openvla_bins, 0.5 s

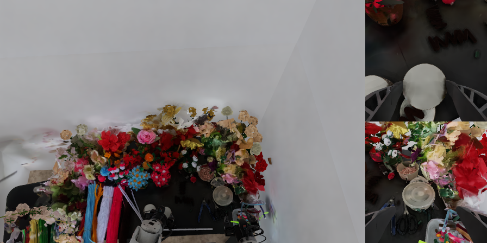R 235 416 1272, -12 -43 89, 98 -19 4, 82. L -88 450 1392, 23 -3 97, 93 31 -21, 58. Camera 1495, -2 -47 -88

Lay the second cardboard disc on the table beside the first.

128 128 128 128 128 128 255 192 148 134 129 152 175 147
